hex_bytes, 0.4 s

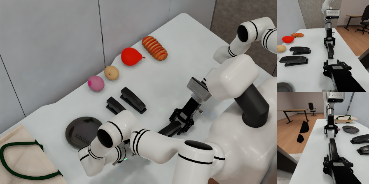R 143 1410 829, -56 66 -50, -66 0 75, 43. L 39 1387 745, 58 65 50, 66 0 -75, 47. Camera 1426, 0 82 58, 100 0 0

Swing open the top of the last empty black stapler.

98580B8427F35648054B689780A9CF8008008003D5
